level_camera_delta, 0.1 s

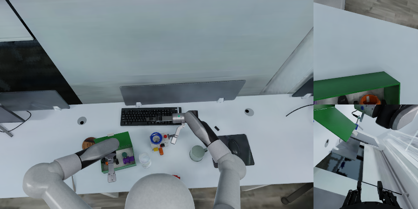R -67 988 468, -100 -1 -5, 2 -93 -37, 32. L -333 1224 289, -25 97 -6, -94 -26 -23, 49. Camera 1252, -2 87 50, 100 2 0

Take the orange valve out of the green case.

R500500500500500500499 L499502500499499500458
